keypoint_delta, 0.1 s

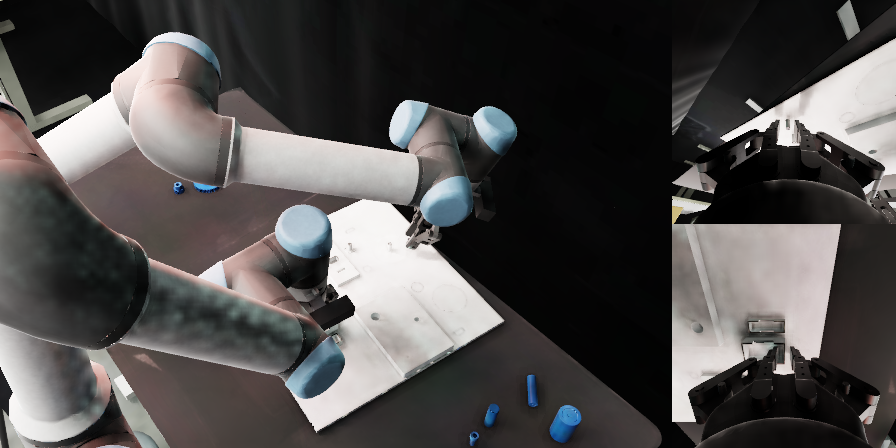R -61 931 616, -7 99 11, -85 0 -53, 20. L 149 930 826, -37 93 2, -5 0 -100, 24. Camera 967, 0 74 68, 100 0 0

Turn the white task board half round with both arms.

R500496500484500490517500511 L499496499501501525499501477
